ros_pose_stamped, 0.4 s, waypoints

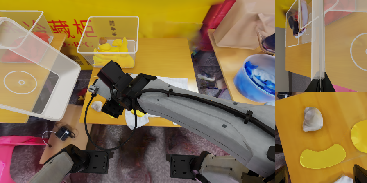R 225 121 103, 15 52 -84, 96 -30 -1, 75. L 253 472 325, 54 66 -52, -4 -60 -80, 3. Camera 58 -4 547, 44 4 -90, 4 -100 -2
right_pose: {position: {x: 0.2246, y: 0.1214, z: 0.1026}, orientation: {x: -0.773, y: -0.569, z: -0.224, w: 0.169}}
right_gripper: {position: 0.0752}
left_pose: {position: {x: 0.2533, y: 0.4724, z: 0.3252}, orientation: {x: -0.859, y: 0.145, z: -0.244, w: 0.425}}
left_gripper: {position: 0.0030}

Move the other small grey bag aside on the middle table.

right_pose: {position: {x: 0.2194, y: 0.1481, z: 0.0973}, orientation: {x: -0.749, y: -0.599, z: -0.221, w: 0.179}}
right_gripper: {position: 0.0757}
left_pose: {position: {x: 0.2467, y: 0.4795, z: 0.3402}, orientation: {x: -0.838, y: 0.152, z: -0.254, w: 0.458}}
left_gripper: {position: 0.0000}
